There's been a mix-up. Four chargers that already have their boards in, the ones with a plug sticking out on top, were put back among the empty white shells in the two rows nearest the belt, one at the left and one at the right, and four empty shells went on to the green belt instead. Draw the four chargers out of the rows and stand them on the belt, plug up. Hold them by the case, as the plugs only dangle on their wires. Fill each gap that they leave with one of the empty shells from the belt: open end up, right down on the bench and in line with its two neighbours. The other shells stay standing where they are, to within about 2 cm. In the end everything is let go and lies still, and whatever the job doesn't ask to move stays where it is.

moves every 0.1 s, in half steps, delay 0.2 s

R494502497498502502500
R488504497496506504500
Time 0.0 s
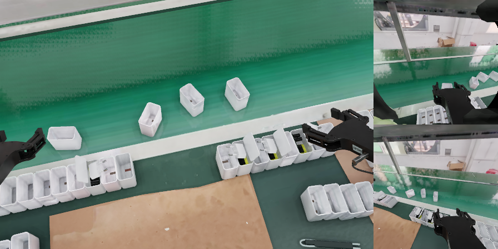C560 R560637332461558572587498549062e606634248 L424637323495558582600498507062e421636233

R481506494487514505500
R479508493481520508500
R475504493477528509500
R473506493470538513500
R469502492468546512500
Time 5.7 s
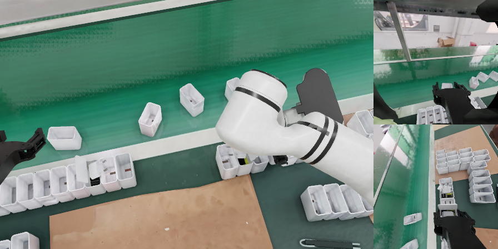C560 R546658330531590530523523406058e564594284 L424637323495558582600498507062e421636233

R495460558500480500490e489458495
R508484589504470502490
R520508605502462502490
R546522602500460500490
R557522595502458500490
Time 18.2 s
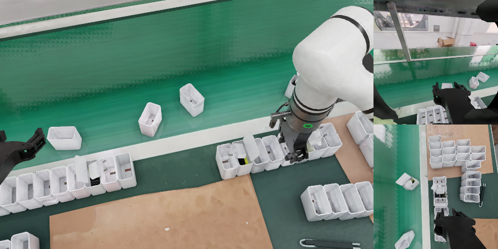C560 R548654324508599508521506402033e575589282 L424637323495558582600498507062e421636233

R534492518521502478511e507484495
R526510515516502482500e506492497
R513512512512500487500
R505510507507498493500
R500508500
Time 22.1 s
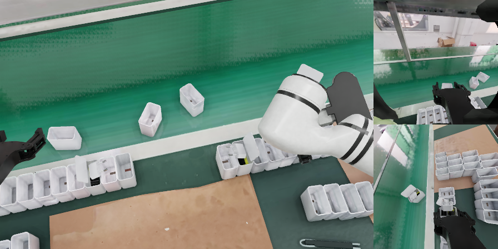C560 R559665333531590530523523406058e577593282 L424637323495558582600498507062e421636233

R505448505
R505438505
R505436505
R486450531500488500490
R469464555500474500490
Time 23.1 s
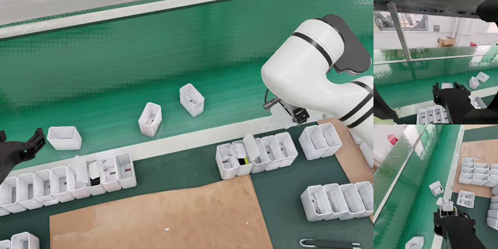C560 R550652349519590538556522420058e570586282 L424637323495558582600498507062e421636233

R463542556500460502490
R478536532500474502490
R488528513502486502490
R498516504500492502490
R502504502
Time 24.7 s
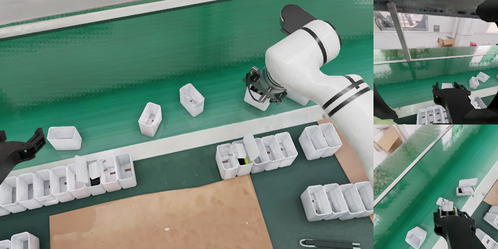C560 R541662364502590543582523447058e565593283 L424637323495558582600498507062e421636233

R502512500
R500514502
R502512500500500500514
R502506498
hold
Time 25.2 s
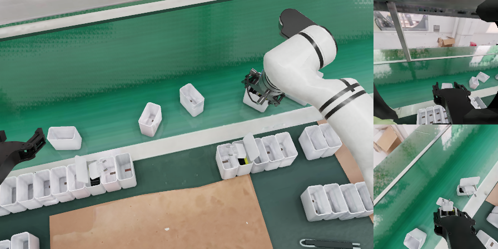C560 R541665365502590543581523446058e564594284 L424637323495558582600498507062e421636233

hold
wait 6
R500494498
R498488496
R495472489
R490460485
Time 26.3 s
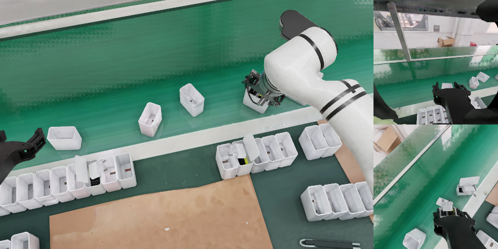C560 R541665365502590543581523446061e565594283 L424637323495558582600498507062e421636233

R484444478499502508492
R481434470498506516492
R447454470497510524478
R415480472497512530482
R392500473494512534474
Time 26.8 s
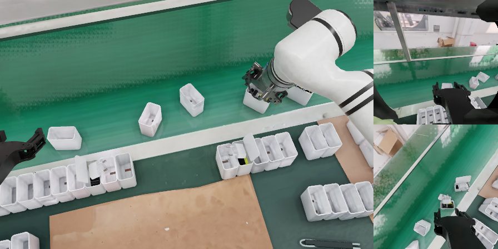C560 R537653359497591542577529442051e569589283 L424637323495558582600498507062e421636233

R388510477492512535483
R405518483492510531491
R423520489493508525500
R454522497494506515500
R474520501497502510500
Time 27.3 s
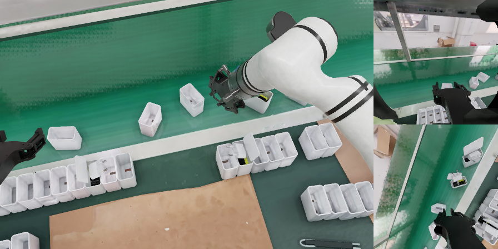C560 R515653354477589539559544433022e567591283 L424637323495558582600498507062e421636233

R488510501499502506500
R494504499
R496500500
hold
hold
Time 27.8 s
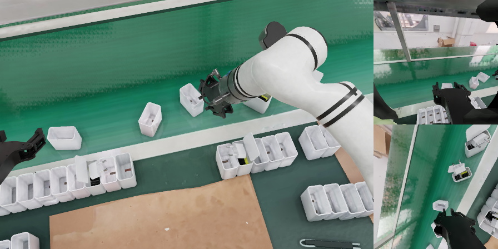C560 R509657354472588538553547430022e565595284 L424637323495558582600498507062e421636233

R496498500
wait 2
R493516507
R488530513
R491526509
R493520507
R495520509
R495522507
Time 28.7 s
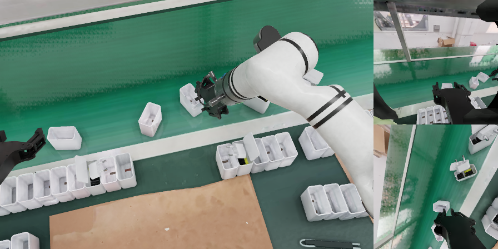C560 R507661356471588537553547430022e563596284 L424637323495558582600498507062e421636233

R495518505
R498514504
R497512506
R497514506
R497514506
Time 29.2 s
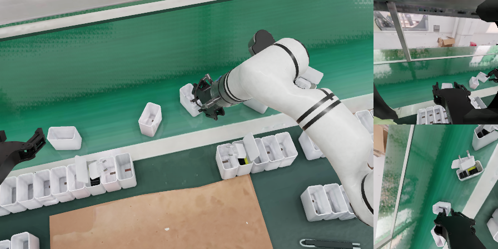C560 R505665357471588538553548430022e560598284 L424637323495558582600498507062e421636233

R500510504
R500504502498500500478
R500502500498500500478
R498500498500500500490
hold
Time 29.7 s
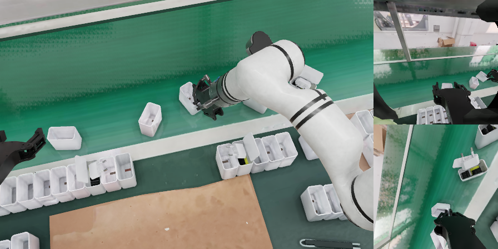C560 R505668359471588537554547430006e557599283 L424637323495558582600498507062e421636233

hold
R506500503
R504500502
hold
hold
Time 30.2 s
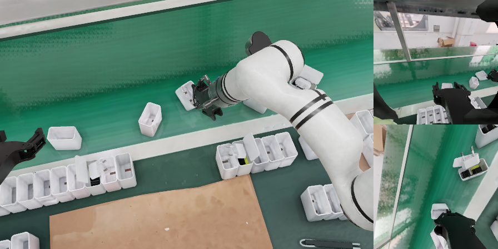C560 R505667358471588537554547430002e557599283 L424637323495558582600498507062e421636233

hold
R500490498
R500480500
R500458500498502500498
R500444498496504500498
R518430488492508499498
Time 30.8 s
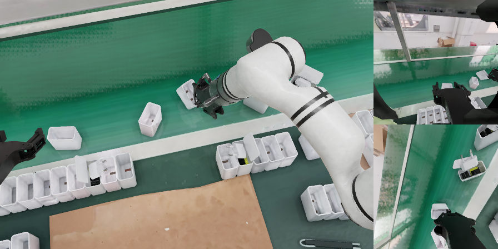C560 R506665358472589537554546430002e557597283 L424637323495558582600498507062e421636233

R537426478488512499498
R569446464482516496498
R588470450479516493498
R603488444477518491498
R603494446479518491498
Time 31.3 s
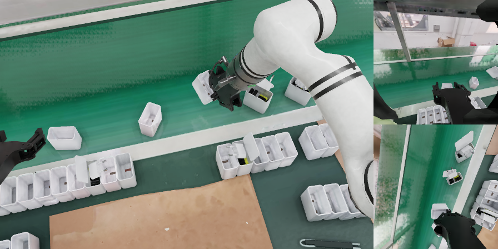C560 R516651352478593529548536420002e556587282 L424637323495558582600498507062e421636233

R603496444479518489498
R603494444479520489498
R603494446481520490498
R603496446481520488498
R588500452483518490498
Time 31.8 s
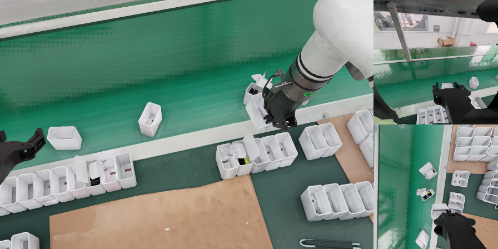C560 R542650337491599512536515408002e569584282 L424637323495558582600498507062e421636233

R571502460487514492498
R545506475491510493498
R528510485495506495498
R509506493
R502502496
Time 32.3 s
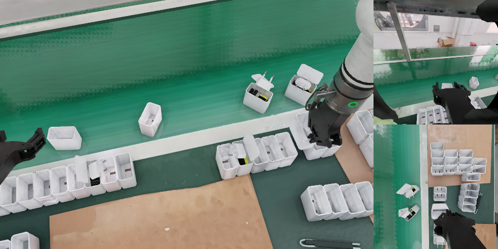C560 R560650327500600501525501403002e577583280 L424637323495558582600498507062e421636233

hold
hold
R498506500
R498514502
R498520502
R496524502
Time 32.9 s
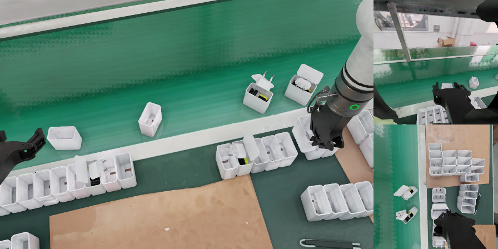C560 R562652326500600500524500403002e578584280 L424637323495558582600498507062e421636233

R498534502
R498538502
R498532500
R498526500
R498524500
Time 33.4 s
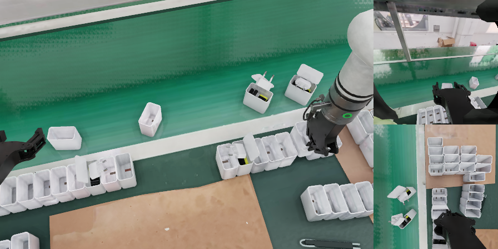C560 R562659326501600500524500403002e580588280 L424637323495558582600498507062e421636233

R498520502
R496518502
R498516502
R498516500
R498516502
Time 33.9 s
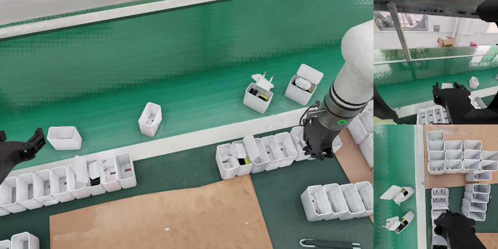C560 R562663326500600500524500403002e582591280 L424637323495558582600498507062e421636233

R498510502
R500506500
R500504500
R500502502500500500514
R498502502500500502512
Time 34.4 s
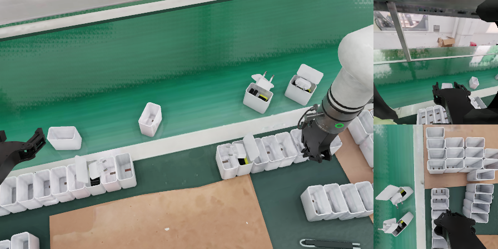C560 R562666326500600500524500403002e582592280 L424637323495558582600498507062e421636233

R498502502500500502509
hold
hold
hold
hold
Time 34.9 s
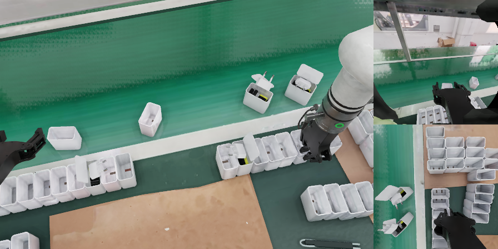C560 R561666327500600500524500403013e582592280 L424637323495558582600498507062e421636233

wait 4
R500494500
R500486500
R500468500
R502454500
R470450497507502493511
R440452493512502487511
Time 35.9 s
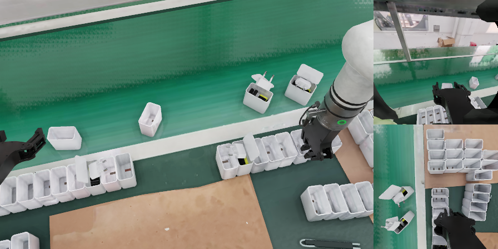C560 R561662326499600499524500403013e580591281 L424637323495558582600498507062e421636233

R411456488516496480525
R399464484519498474520
R387466483519494474530
R391468483519498474521
R403482489519498476512
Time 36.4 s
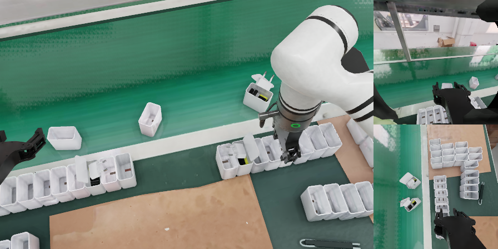C560 R543652324515598512520509403045e568585282 L424637323495558582600498507062e421636233

R416498492516498480500
R458512499512500485500
R488520503507498491500
R504512504503500494500
R502504502
